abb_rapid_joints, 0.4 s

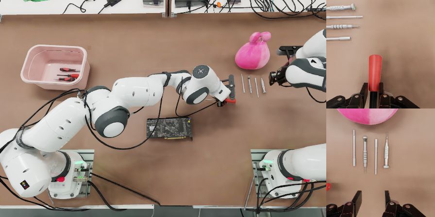R joints 9 -20 -8 -158 -4 139 5, 378 -513 183, 1 0 -100, 1 -100 0, 39. L joints -52 71 -23 -56 4 152 36, 344 -292 43, -3 -53 -85, -100 8 -1, 18. Camera -44 38 1051, 32 1 -95, 0 -100 -1
T_ROB_R: MoveAbsJ [9.0,-20.4,-7.5,-158.2,-4.4,139.1,4.9], vmax, fine, tool0;
T_ROB_R: g_MoveTo 38.6;
T_ROB_L: MoveAbsJ [-52.2,71.2,-22.7,-55.9,4.1,151.7,36.0], vmax, fine, tool0;
T_ROB_L: g_MoveTo 18.4;

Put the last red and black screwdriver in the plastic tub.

T_ROB_R: MoveAbsJ [9.9,-20.3,-6.9,-158.3,-3.9,139.3,6.1], vmax, fine, tool0;
T_ROB_R: g_MoveTo 25.8;
T_ROB_L: MoveAbsJ [-39.4,43.8,-27.1,-87.9,1.9,151.5,36.3], vmax, fine, tool0;
T_ROB_L: g_MoveTo 0.0;
